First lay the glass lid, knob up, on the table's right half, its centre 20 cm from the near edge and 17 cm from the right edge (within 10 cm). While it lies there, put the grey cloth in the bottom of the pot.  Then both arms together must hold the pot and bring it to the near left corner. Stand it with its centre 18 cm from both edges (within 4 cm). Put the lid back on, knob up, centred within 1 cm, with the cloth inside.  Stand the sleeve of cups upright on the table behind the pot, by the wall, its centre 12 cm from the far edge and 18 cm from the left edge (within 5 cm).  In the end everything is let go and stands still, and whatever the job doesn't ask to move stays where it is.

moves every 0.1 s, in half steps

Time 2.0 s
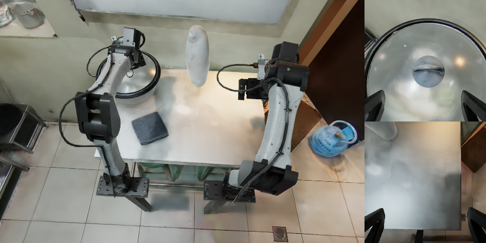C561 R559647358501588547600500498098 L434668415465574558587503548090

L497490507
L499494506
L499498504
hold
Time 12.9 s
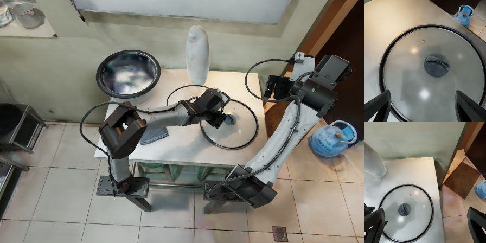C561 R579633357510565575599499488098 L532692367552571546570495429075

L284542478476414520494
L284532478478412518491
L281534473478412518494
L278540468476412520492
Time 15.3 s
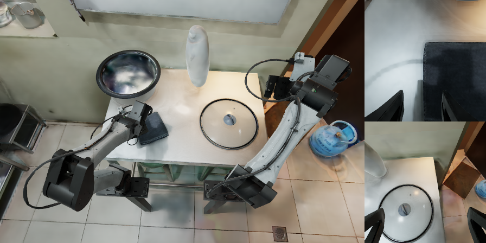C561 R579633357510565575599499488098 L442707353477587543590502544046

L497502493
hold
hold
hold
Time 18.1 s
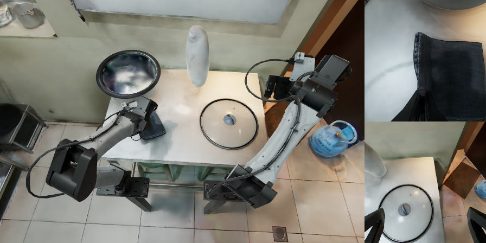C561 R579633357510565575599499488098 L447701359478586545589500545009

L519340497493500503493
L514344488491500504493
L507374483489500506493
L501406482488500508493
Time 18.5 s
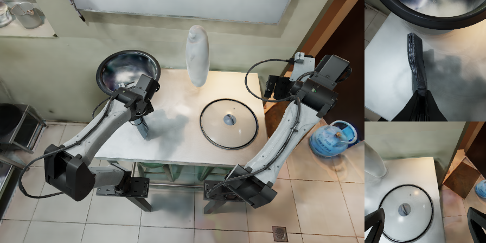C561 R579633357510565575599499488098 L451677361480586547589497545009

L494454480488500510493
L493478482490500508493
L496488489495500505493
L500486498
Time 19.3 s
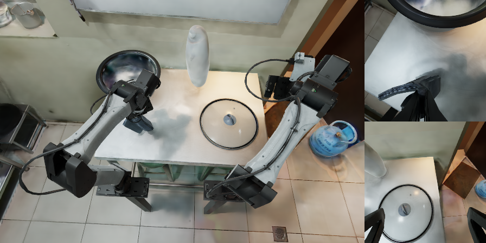C561 R579633357510565575599499488098 L451673359477588542589502545009

L500494502
hold
hold
hold
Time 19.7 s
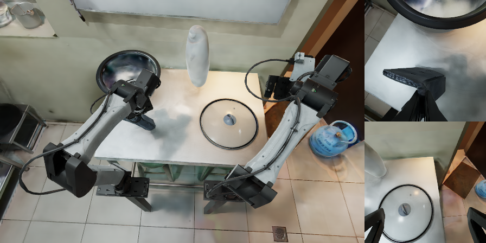C561 R579633357510565575599499488098 L451673359477587542589502545009

hold
hold
hold
L500480508504502501493
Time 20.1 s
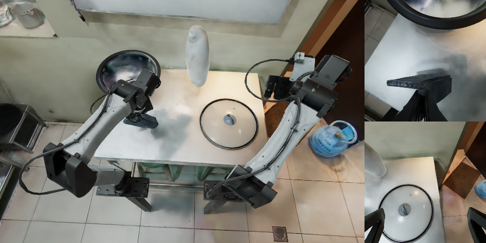C561 R579633357510565575599499488098 L451672359477587543589502545009

L497458514506502503493
L492414529513506507493
L487384538516510511493
L476372561520512514493
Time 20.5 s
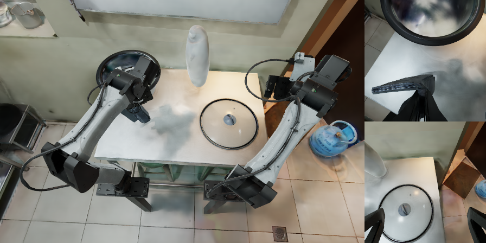C561 R579633357510565575599499488098 L452657365478583551591498542009

L467376579519514518493
L455416611515514519493
L454448634512516521493
L457480655513516517493
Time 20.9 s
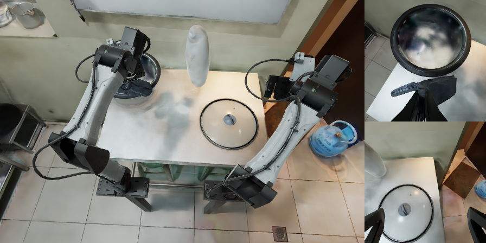C561 R579633357510565575599499488098 L444644381472577557591503541009

L467488675519520510493
L475490685522522504493
L478484689526522501493
L487512675517522497493
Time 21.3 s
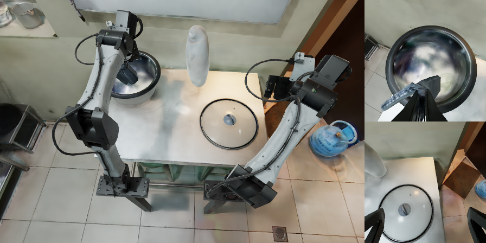C561 R579633357510565575599499488098 L437646407470574560592507538009

L491540655507520493493
L501578614492518486493
L508604579481514482493
L507614548477512481493
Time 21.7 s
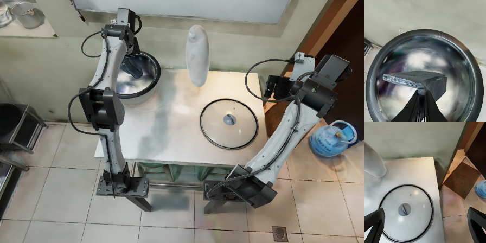C561 R579633357510565575599499488098 L435660422475580555594506534009

L506616532475510481493
L495616517475508481493
L488618510477506481493
L477620504479506484493
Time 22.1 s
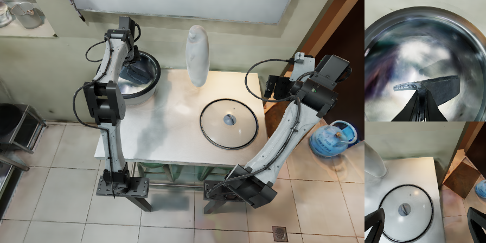C561 R579633357510565575599499488098 L433676424480587544594505533009

L473622501482508486493
L470618509490508488493
L470614511492508488493
L471612515494508487493
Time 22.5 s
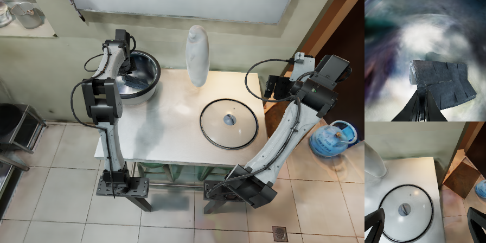C561 R579633357510565575599499488098 L427691421481592535594506533009

L471610515496508487493
L475602514498508487493
L477594512498508487493
L491564515502508490525
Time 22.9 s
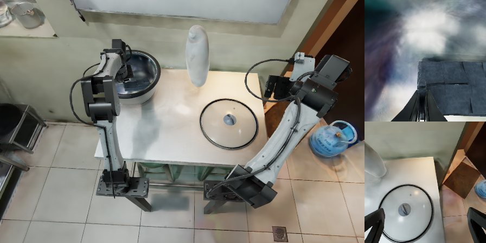C561 R579633357510565575599499488098 L422704421483594531594506533011

L499544514504508491525
L506530511504508491519
L506528509502508490500
L505528505502506490500
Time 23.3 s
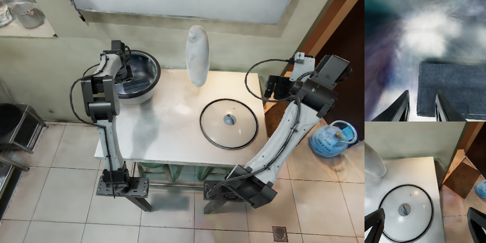C561 R579633357510565575599499488098 L421705422484593532594505532032

L505528505501506492500
L504528503500504492500
L502518502499504494500
L502510502
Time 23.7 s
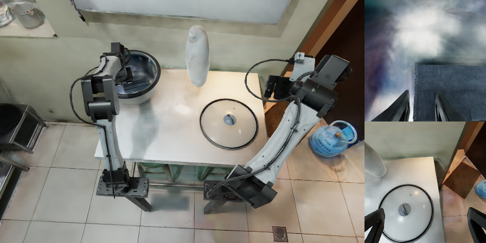C561 R579633357510565575599499488098 L421708422488594533595502530032

hold
hold
hold
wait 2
R480506506 L498478498
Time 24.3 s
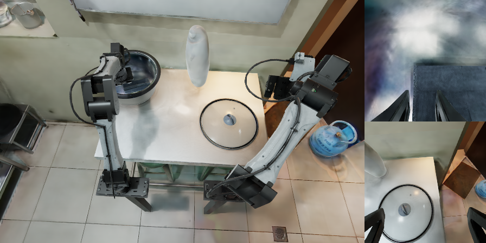C561 R579633357510565575599499488098 L422708423489594533595501530032

R459512511 L498456498
R418524523 L492408500509510504509
R390520530505504495500 L485360505520520504509
R375514539512510492500 L470344507535538507521
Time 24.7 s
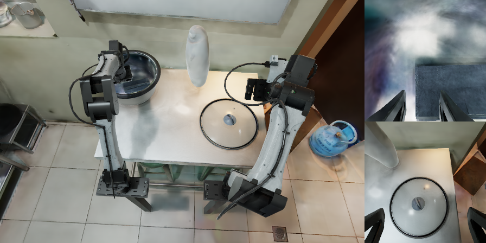C561 R561641360502571571600501497098 L421704423490593535597501524044

R381510547516518493500 L459326511551552508517
R388512554518524493500 L423334522555552508516
R393514559519530495500 L395360539553548508508
R392514565519532497500 L393408547537536507505
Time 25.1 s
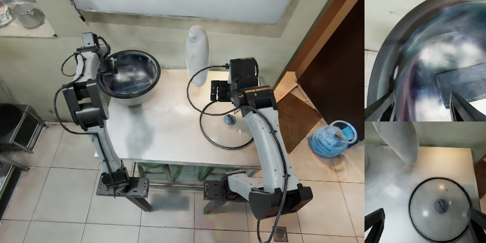C561 R535648365501571570600498501098 L405686424497584554600499506064

R389520571518532499500 L405436549526526505500
R386522576518528503500 L451482542516520503500
R383518582519526508500 L492522521506516499500
R382510596520522514494 L515522509502514498500
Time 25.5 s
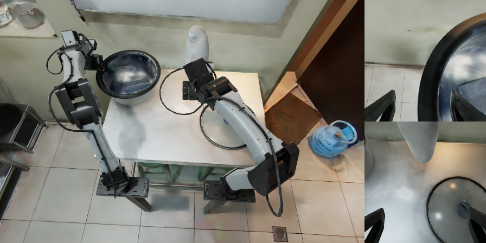C561 R513660373507574567600494497097 L393685428500580560600500500065

R378500607520518522494 L515504509506510499500
R381498622519512530491 L510488514508506500500
R384502631516508536494 L508486514508504500500
R388508640510502543488 L508484512508504500500
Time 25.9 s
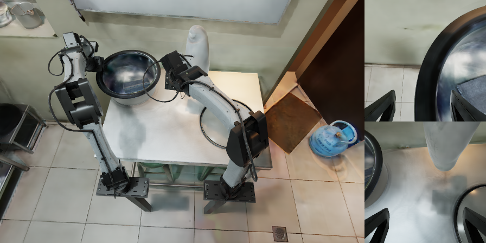C561 R495667390503573568600503492085 L394686429501580560600500498065

R389514648505496550491 L508484512506504499500
R396518653502492553487 L506488509506502501500
R403520657500492555491 L505488507
R407534637501490549491 L505490505
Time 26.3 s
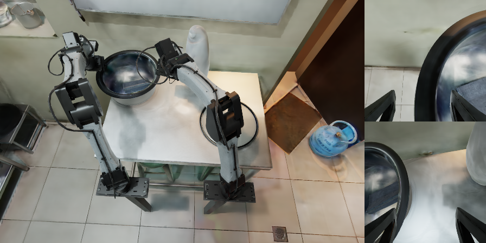C561 R481675413486575565597524492069 L394685430502579562600500497065

R408544619500490543495 L506492503
R424548581503492529500 L506494501
R438540560506494522500 L504494499
R465514536507496516500 L500494498
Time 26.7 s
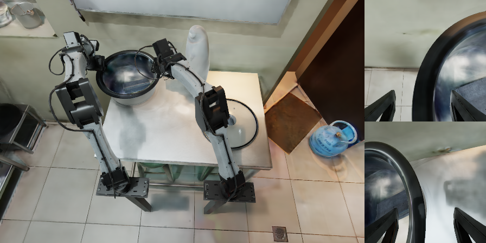C561 R472687423477576561594534493066 L395685430502579562600500497065

R474486530512498512500 L498496498
R479472527514498511500 L498496498
R481472525512500510500 L498496498
R483474523513498508500 L498496498
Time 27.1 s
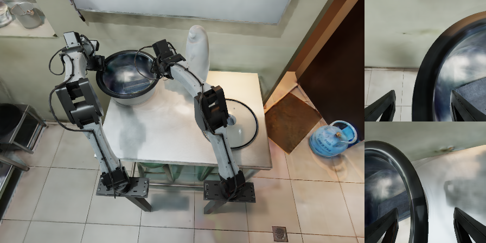C561 R471687424475575561593536494066 L395685430502579562600500497065

R483474523511498508500 L498496498
R486482520509498506500 L498494498
R492492513506500503500 L498494498
R497504506 L498492500
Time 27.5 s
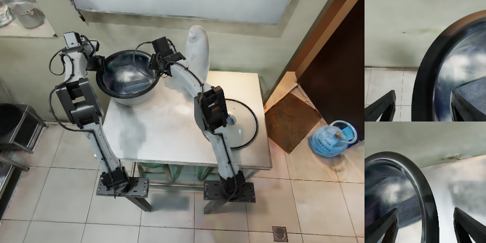C561 R469683426472571565592539496066 L395686430502579562600500497065

R500508502 L498492500
R500508500 L498492500
L498492500
L498492500
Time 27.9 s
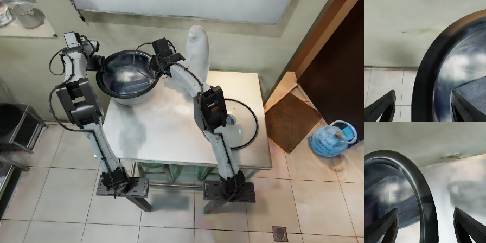C561 R469685427473571564592539496066 L395686430502579561600500497065

R502496500 L498492500
R502496500 L498492500
R502496500 L498492500
L498494500
L498494500
hold
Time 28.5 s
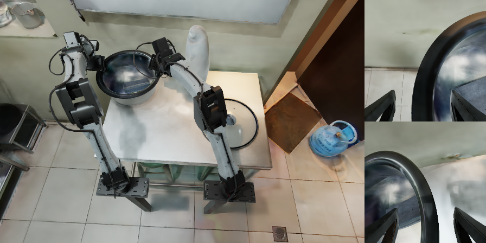C561 R468684427473571565592539496066 L395685430502579562600500497065

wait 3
R494514499 L501514504
R490528500 L504530511
R483544503 L504550513
R480560506 L506568511498500498500
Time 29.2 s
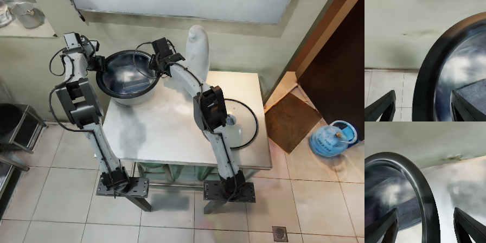C561 R468685428472570565592540496066 L395687431501578563600501497065

R477570502 L508574510
R476572498 L506572509
R483556495498500500460 L506558511498500498460
R491538496500500500460 L506548509496500497460
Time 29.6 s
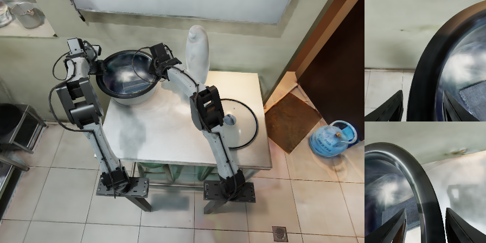C561 R465691428471571565591540497041 L396692431503577563600500496043

R497526495500500498460 L506540509496500497460
R501526496498502498466 L500538508496498499464
R501526496498502498466 L500538508496498499464
R501526496498502498466 L499538508496498499464
